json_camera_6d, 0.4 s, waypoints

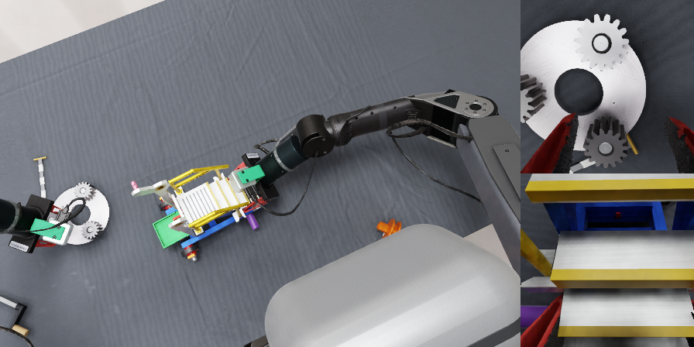R -47 46 888, -69 51 51, -47 -85 22, 72. L -444 119 851, 17 28 94, -29 93 -23, 59. Camera 923, 0 -23 -97
{"right": {"position": [-0.047, 0.046, 0.888], "rotation": [-0.550, 0.090, -0.830, -0.471, -0.854, 0.220], "gripper": 0.072}, "left": {"position": [-0.444, 0.119, 0.851], "rotation": [0.942, 0.237, -0.238, -0.291, 0.929, -0.227], "gripper": 0.059}}

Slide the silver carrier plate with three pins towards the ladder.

{"right": {"position": [0.006, 0.014, 0.886], "rotation": [-0.537, 0.085, -0.839, -0.469, -0.857, 0.214], "gripper": 0.031}, "left": {"position": [-0.444, 0.119, 0.851], "rotation": [0.942, 0.237, -0.238, -0.291, 0.929, -0.226], "gripper": 0.059}}
